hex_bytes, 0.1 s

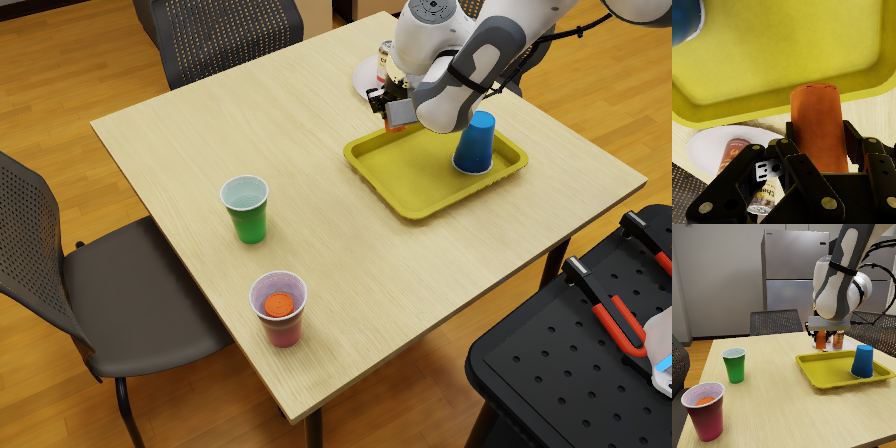R 113 712 936, -7 90 43, -97 4 -26, 46. Camera 836, -1 75 66, 100 1 0

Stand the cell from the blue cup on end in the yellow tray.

8027B98138A1782908EE7
